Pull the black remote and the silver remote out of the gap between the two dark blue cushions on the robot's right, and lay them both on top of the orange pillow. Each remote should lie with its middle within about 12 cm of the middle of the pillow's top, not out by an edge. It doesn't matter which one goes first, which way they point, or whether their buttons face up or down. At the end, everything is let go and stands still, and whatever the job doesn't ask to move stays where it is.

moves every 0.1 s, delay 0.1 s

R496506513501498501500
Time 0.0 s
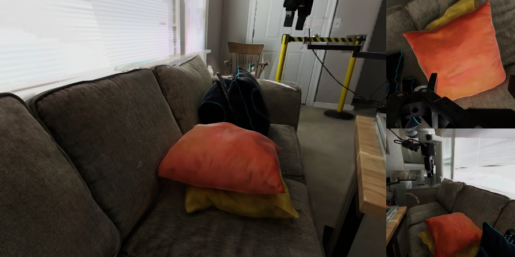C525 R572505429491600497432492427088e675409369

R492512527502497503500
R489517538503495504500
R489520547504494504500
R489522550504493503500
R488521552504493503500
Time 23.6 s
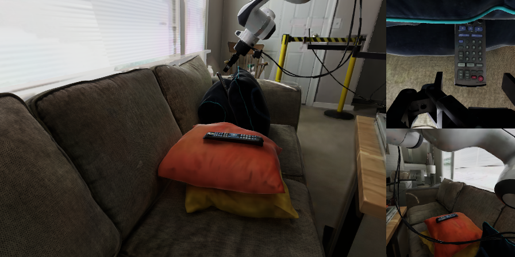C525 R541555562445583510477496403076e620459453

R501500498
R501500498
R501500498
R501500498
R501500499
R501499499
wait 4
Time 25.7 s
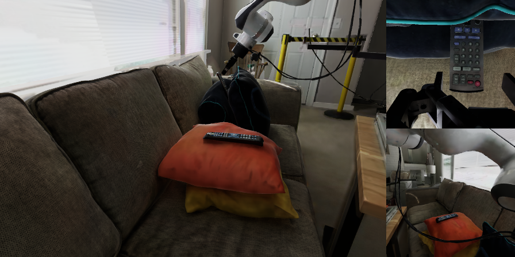C525 R538558560446583511476498403076e619460453

R490517508
R491514510
R490513511
R490514511
R490512511
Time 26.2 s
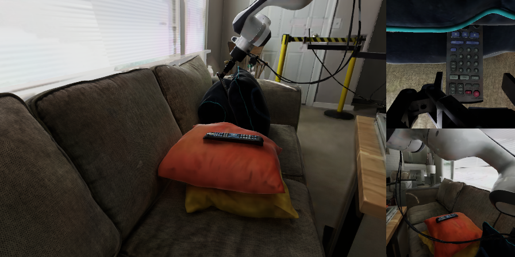C525 R536563560446583512476498403076e617463453

R490512510
R491510510
R492509510
R493507510
R494507509
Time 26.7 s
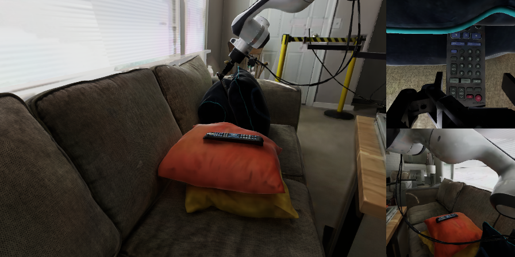C525 R535564560446583512476498403076e616466454

R494506509
R495506508501500501460
R495505508501500501460
R495501508501500501460
R496496507501500501460
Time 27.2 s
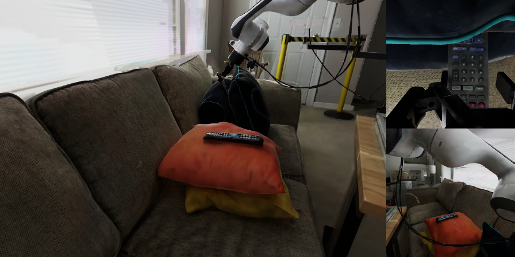C525 R535567561446583512475498403055e616468454

R497494505501500501460
R498494502501500501460
R498494501501500501460
R498495500500500501460
R499496500
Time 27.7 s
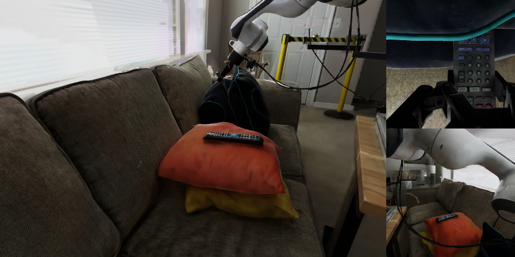C525 R534566563445583513475499403050e616470454

R500498498
R500499498
R500500497
R500500497
R500500497
R500500497
R500500497
R500500497
R500500497
R500500497
R500500498
R501500498
R501500498
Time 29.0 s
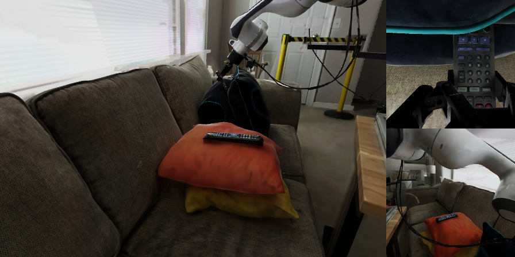C525 R534566563445582513475499403050e616470454

R501500498
R501499498
R501499498
R501499498
hold
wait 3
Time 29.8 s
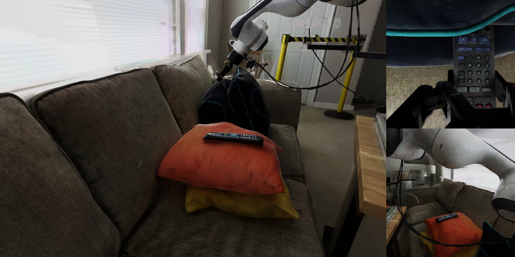C525 R534566562445582512475498403050e616470454

R501499502
R501499502
R502500502
R502500502
R502500502
R501500502
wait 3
R492484503
R484468505
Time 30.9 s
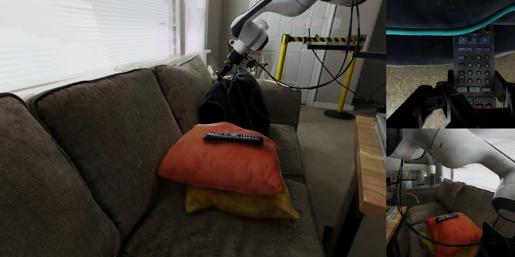C525 R534565562445582513475498403050e616469454

R474451505
R468441503
R467442487
R468448472500502497490
R475464461499502496490
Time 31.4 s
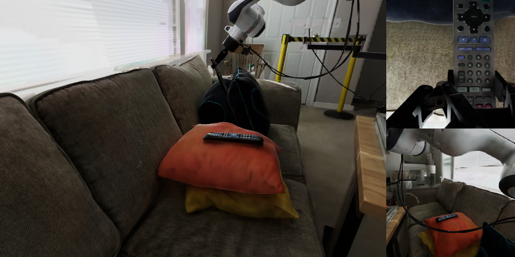C525 R522544561442580512477499403050e614462451

R483476454499502496490
R490484454499504496490
R498491465500504496490
R499490464500505497490
R497488463500505498490
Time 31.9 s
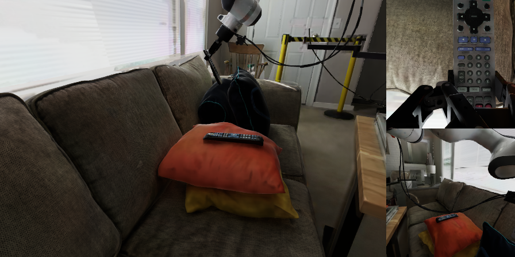C525 R515536547443581511479498402050e612450444

R494485459500505498490
R494487465500504499490
R493485464500504499490
R492484463500505500490
R491483460500505500490
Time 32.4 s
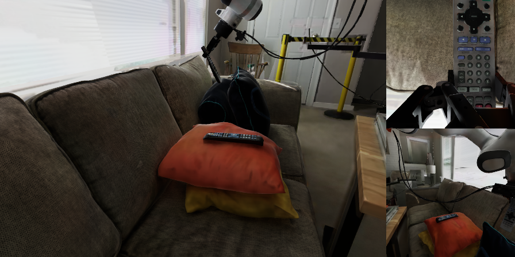C525 R512532534444582511479499402050e612440436

R492485467500505500490
R491484466500505500490
R491484465500505500490
R489483461500505500490
R491485469500504500490
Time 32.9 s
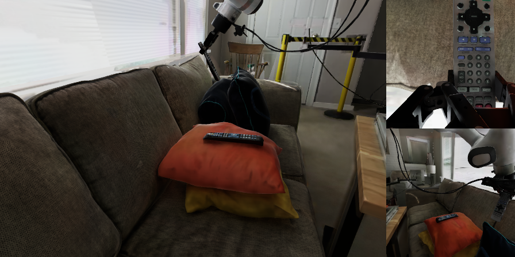C525 R507526519445583510479498402050e613431428

R492488466500504498490
R494492464500505497490
R494494460500505495490
R496495469501505495490
R500503470500505492490
